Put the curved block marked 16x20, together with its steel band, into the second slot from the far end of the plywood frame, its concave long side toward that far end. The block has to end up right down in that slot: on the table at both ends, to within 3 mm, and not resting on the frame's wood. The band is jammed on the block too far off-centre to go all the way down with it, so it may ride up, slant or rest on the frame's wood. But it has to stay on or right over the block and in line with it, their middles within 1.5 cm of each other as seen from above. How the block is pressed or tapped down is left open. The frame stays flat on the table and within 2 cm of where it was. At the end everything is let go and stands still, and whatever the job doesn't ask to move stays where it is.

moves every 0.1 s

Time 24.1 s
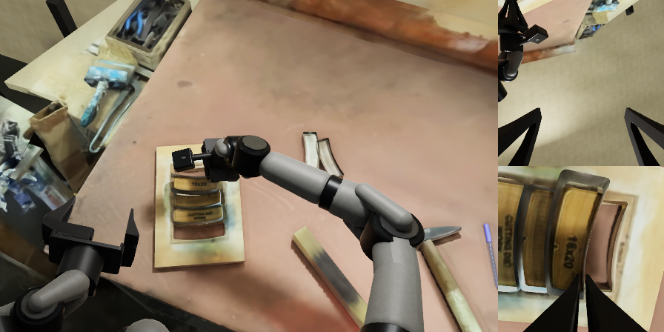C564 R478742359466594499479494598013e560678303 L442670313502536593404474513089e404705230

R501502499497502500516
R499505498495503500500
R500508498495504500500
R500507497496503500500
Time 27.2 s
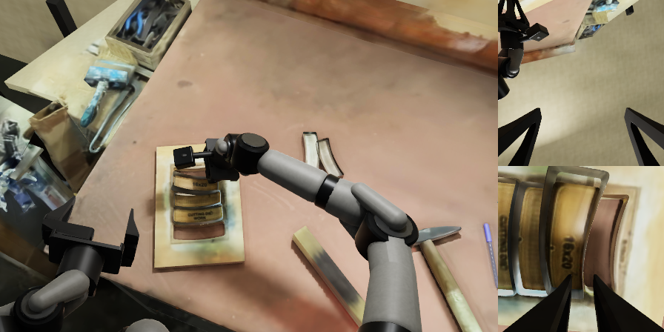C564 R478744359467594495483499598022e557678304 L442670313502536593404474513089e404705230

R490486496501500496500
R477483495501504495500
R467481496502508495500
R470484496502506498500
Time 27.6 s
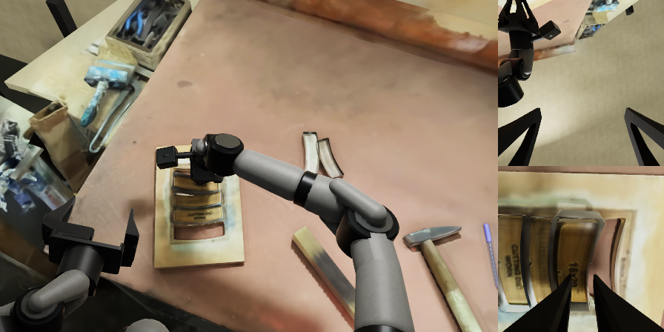C564 R470740356474596496489501599022e548676305 L442670313502536593404474513089e404705230

R471488498
R476491504
R479491503501500500500
R486498500
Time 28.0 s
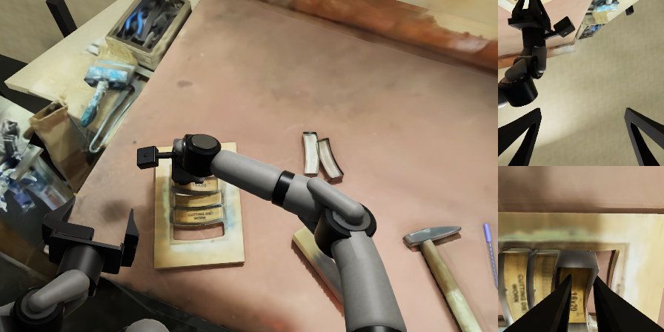C564 R461739356474597497490501600022e540676305 L442670313502536593404474513089e404705230

R496505502
R500509502
R501511503
R502510503
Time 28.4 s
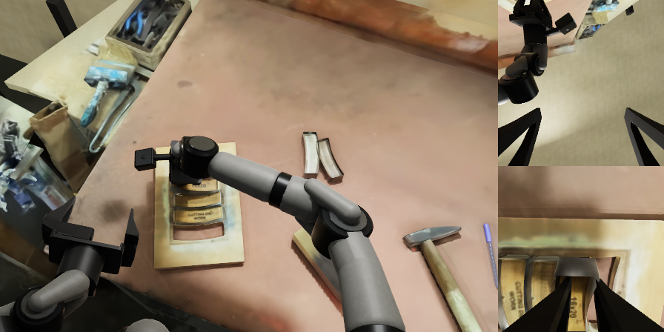C564 R460741356473596497490500599022e539677305 L442670313502536593404474513089e404705230

R503510502
R503510502
R503511501
R504511502
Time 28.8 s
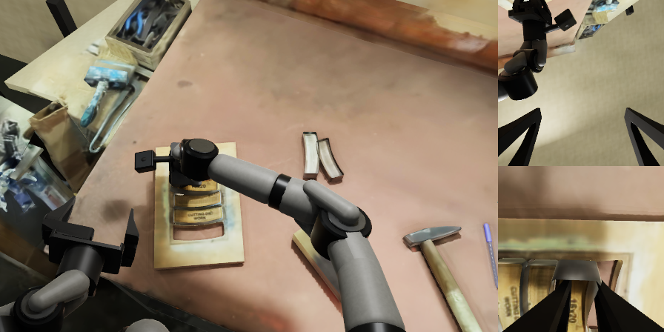C564 R460743356473596498490500599022e539678305 L442670313502536593404474513089e404705230

R504510502
R504509502
R505508502
R505506502
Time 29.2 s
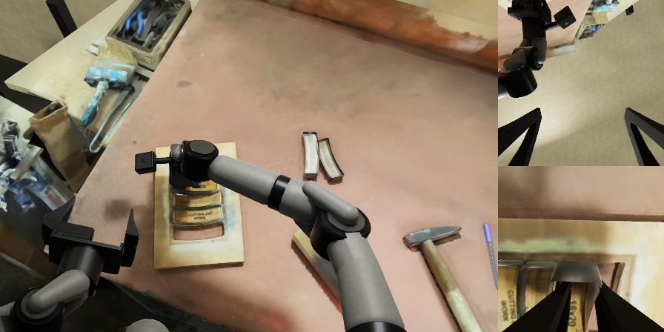C564 R460745356473596497489500599022e539679305 L442670313502536593404474513089e404705230

R505505502
R505505502
R505504502
R505504502
R505504502
R504504502
R504504502
R504504502
R504504502
R504504502
R504504502
R503499503
R502494503
R506492504
R510490504
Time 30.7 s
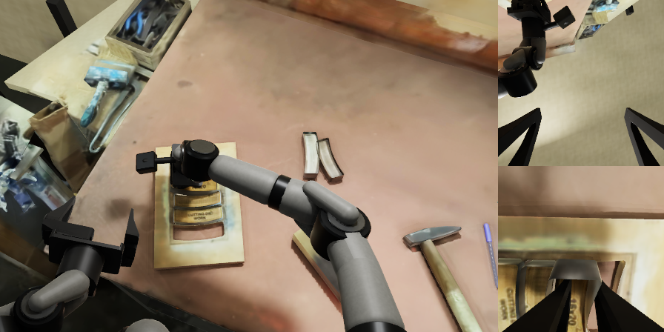C564 R461745356473596497490500599022e540679305 L442670313502536593404474513089e404705230

R523491505501496499500
R529491503501492500500
R524492504501494500500
R521495506
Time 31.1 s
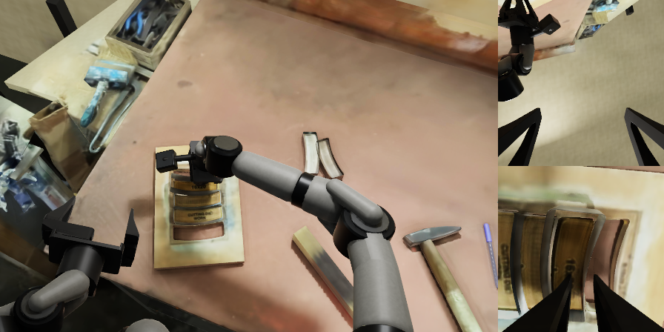C564 R472744358475597496484500599022e549677305 L442670313502536593404474513089e404705230

R515495503
R512495502
R512496503
R507496502
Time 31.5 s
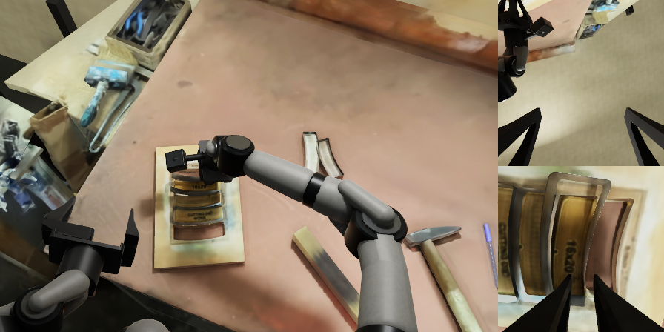C564 R476744358474597496483500598022e553676304 L442670313502536593404474513089e404705230

R504499501
R503502501
R504503501
R504504501
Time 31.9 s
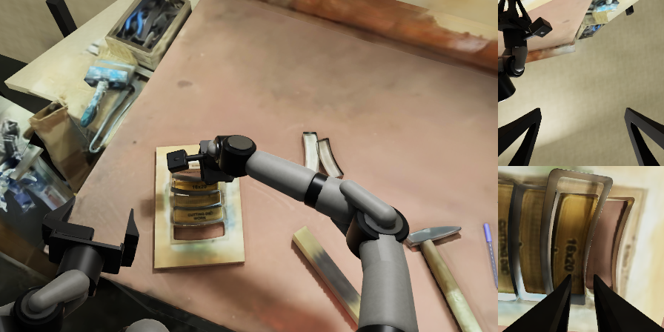C564 R477744358474597496482499598022e554676304 L442670313502536593404474513089e404705230

R505506500
R506508500
R506508500
R505508500
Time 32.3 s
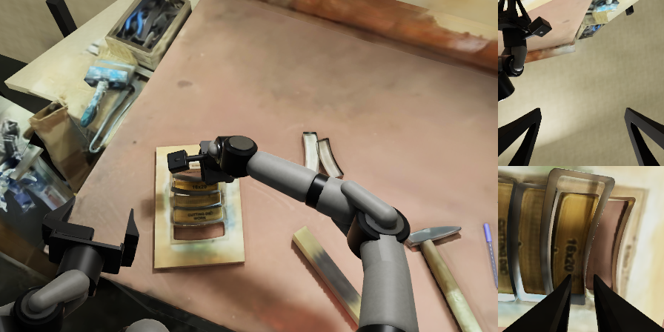C564 R477745358474596496481499598022e554677304 L442670313502536593404474513089e404705230

R505507499
R505507499
R505507500
R505507499
R505507500
R505507499
R505507500
R505507499
R505507499
R505507500
R505507500
R505507499
R503500500
R500494501
R497491500499501502500
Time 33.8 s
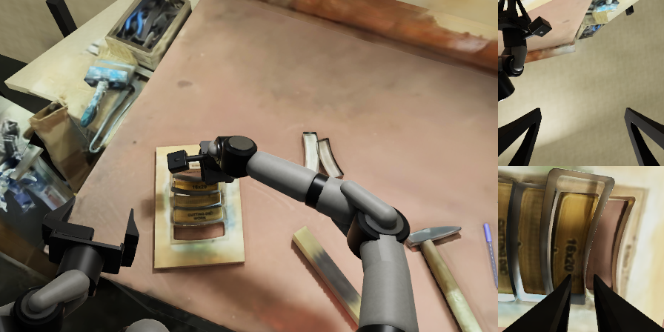C564 R477745358474596496482499598022e554677304 L442670313502536593404474513089e404705230

R494489499498501505500
R481489498499505502500
R471491497501508499500
R466490494502506499500
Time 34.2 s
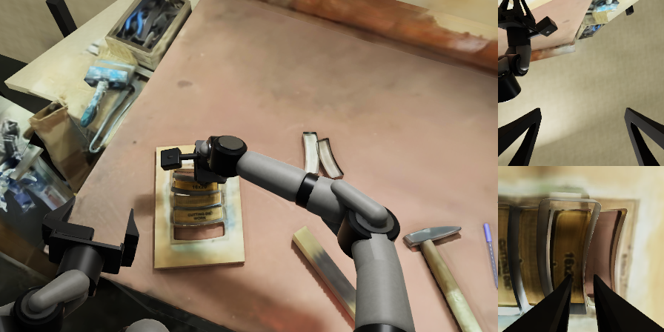C564 R471744357474597497490500599022e549677305 L442670313502536593404474513089e404705230

R471492496
R479495502
R483496503
R484495502
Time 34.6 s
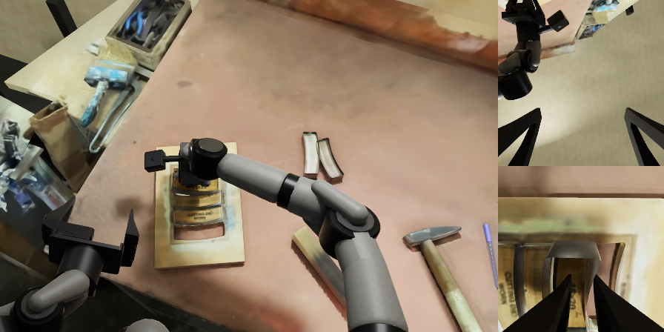C564 R464744356475597498491500600022e542678305 L442670313502536593404474513089e404705230

R485494501
R491494502
R495497501
R497500502
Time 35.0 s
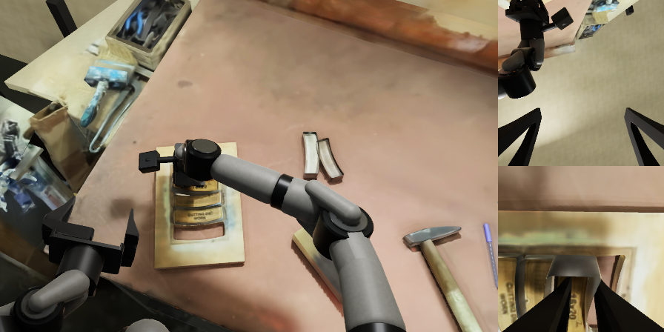C564 R462745356474597498491500600022e540678305 L442670313502536593404474513089e404705230

R498502501
R498504501
R498504501
R499504501
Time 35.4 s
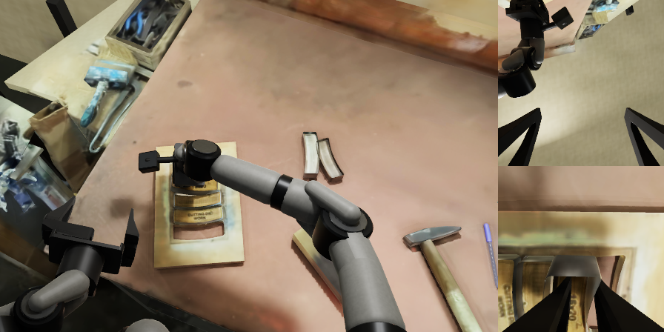C564 R462745356474596498491499600023e540679305 L442670313502536593404474513089e404705230

R500503500
R500503500
R499503500
R499503500
R500503500
R500503500
R500503500
R500503500
R499503500
R499503499
R500503500
R500503500
R499503499
R498495500
R497486501
R496465501
R497446502
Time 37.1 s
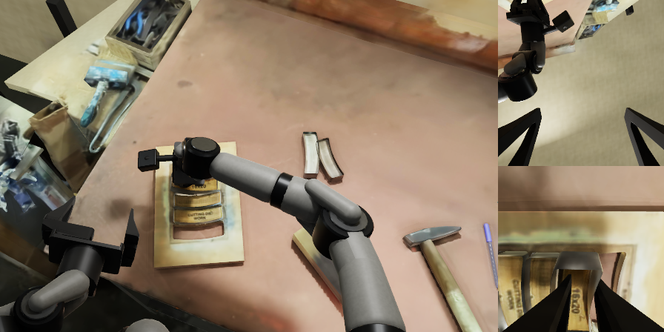C564 R462740356474597497492501600023e541676305 L442670313502536593404474513089e404705230

R511441498502500501532
R528452489502499500532
R538471489500501503540
R539484493500502506539
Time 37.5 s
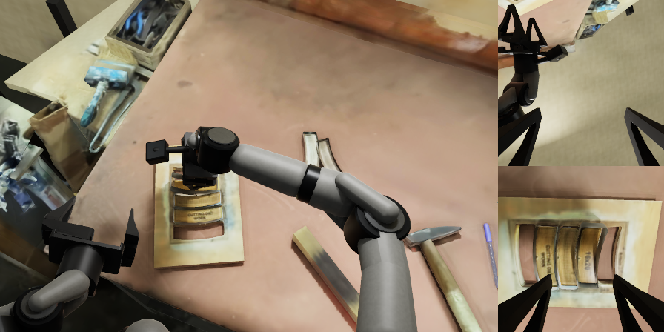C564 R472724351472596497490500599072e553668303 L442670313502536593404474513089e404705230

R527490496500501506527
R524493494500501506509
R521489492501500507500
R521489492500500506500
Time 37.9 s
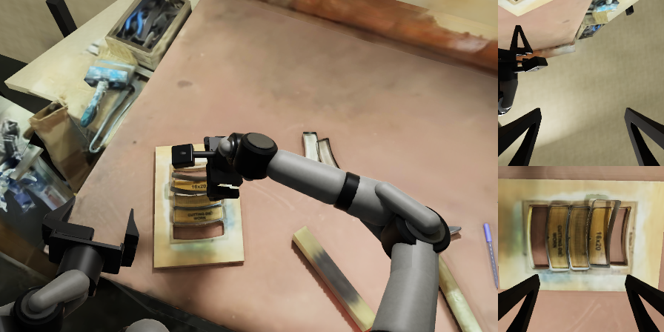C564 R482723347465593496491500600089e567669300 L442670313502536593404474513089e404705230

R514492498500501504500
R509492498501500504500
R507490496501499504500
R509491497501500504500
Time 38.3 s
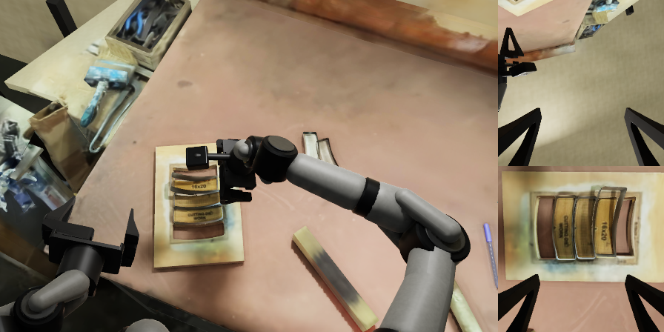C564 R487722346461592496491501600089e574670297 L442670313502536593404474513089e404705230

R509492499501500503500
R506492498501499503500
R504491498501499503500
R504491498
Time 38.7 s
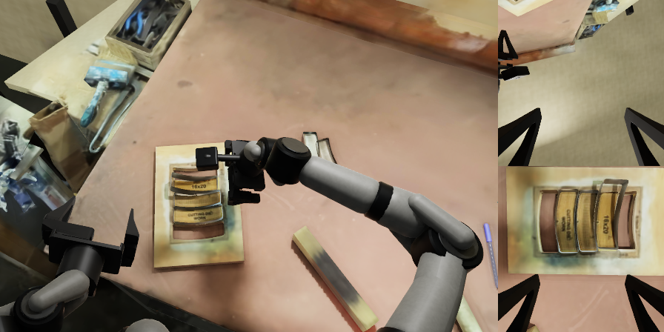C564 R491722345459591496491501600089e578670295 L442670313502536593404474513089e404705230

R504492498501500503500
R503492498501500503500
R501493500
R498493501
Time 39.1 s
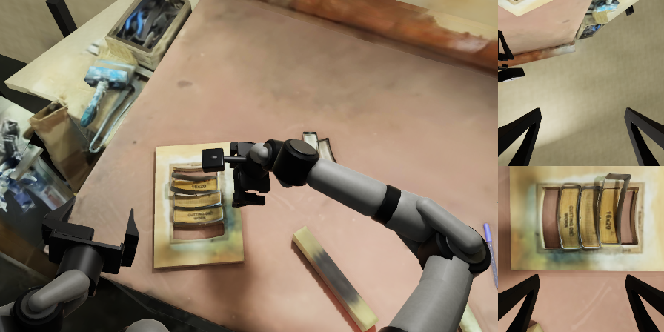C564 R493722344457590495492501600089e581671294 L442670313502536593404474513089e404705230

R496492501
R496492501
R496492501
R498494500
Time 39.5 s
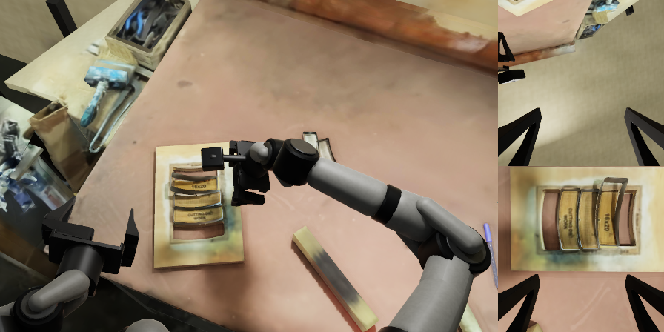C564 R492721344457590496491500600089e581671294 L442670313502536593404474513089e404705230

R499496500
R499498500
R499498501
R500498501
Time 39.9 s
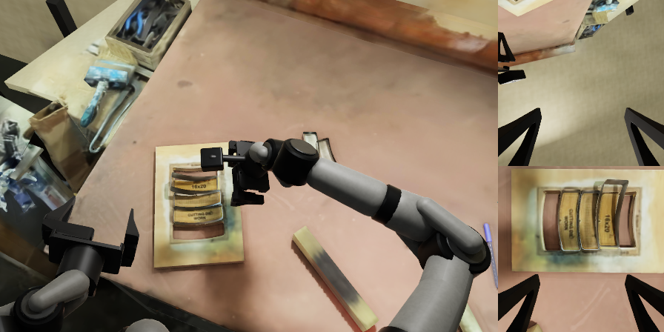C564 R492720344456590496491500600089e581671294 L442670313502536593404474513089e404705230

R500498501
R500498501
R500498500
R500498500
